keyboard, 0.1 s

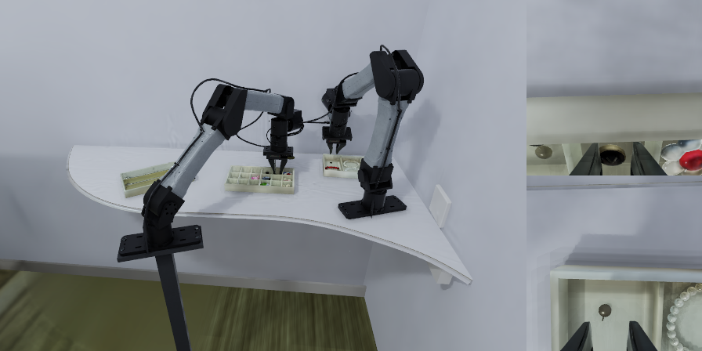R 268 503 1068, 3 96 29, 100 -1 -8, 20. L 52 540 961, -1 99 -10, 100 0 -9, 18. Camera 561, 0 50 87, 100 0 0

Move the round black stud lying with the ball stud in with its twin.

R> x1 L> r2
